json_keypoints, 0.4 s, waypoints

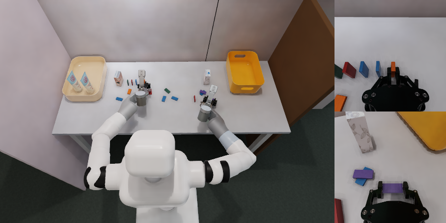R 569 -358 17, 76 -36 -54, -43 -90 0, 45. L 717 93 23, 87 -2 -50, -2 -100 0, 9. Camera -193 -46 1184, 50 -1 -87, -3 -100 -1
{"right": {"points": [477.3, -314.2, 82.0, 582.6, -328.3, 17.4, 554.7, -387.0, 17.4]}, "left": {"points": [613.0, 94.9, 83.2, 716.6, 78.7, 23.3, 717.2, 107.3, 23.3]}}

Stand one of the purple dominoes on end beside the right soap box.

{"right": {"points": [476.3, -312.5, 85.6, 572.3, -346.3, 21.2, 563.8, -364.4, 21.2]}, "left": {"points": [607.9, 94.5, 85.1, 711.1, 73.8, 24.4, 711.9, 112.3, 24.7]}}
